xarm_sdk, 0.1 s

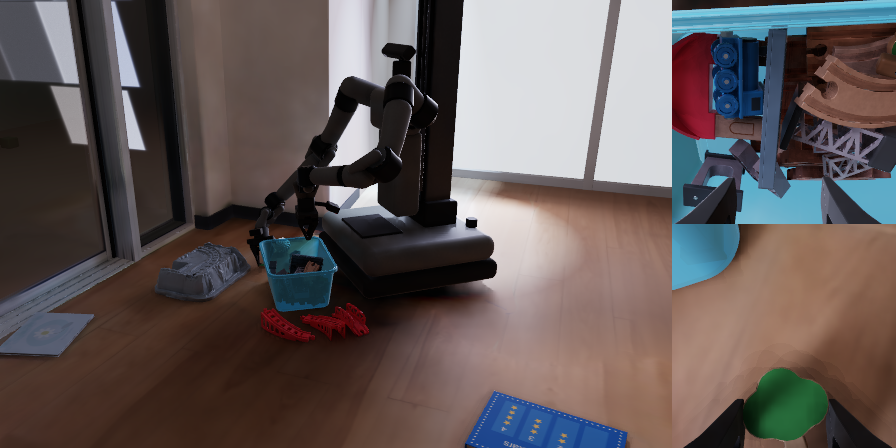R 467 -202 25, 12 67 -73, 92 -35 -17, 34. L 358 7 198, -3 -1 -100, 16 99 -1, 36. Base. Camera 892 1771 908, -32 -88 -34, -94 34 0
right.set_servo_cartesian([466.6, -201.8, 25.2, -166.9, -41.6, 60.6])
right.set_gripper_position(322)
left.set_servo_cartesian([358.3, 6.6, 197.8, -179.4, -1.4, 170.7])
left.set_gripper_position(337)
base.move(0.0, 0.0, 0.0)

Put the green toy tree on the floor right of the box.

right.set_servo_cartesian([464.7, -200.3, 24.1, -166.8, -41.6, 60.7])
right.set_gripper_position(499)
left.set_servo_cartesian([366.6, -4.5, 184.0, -181.8, -0.2, 166.6])
left.set_gripper_position(341)
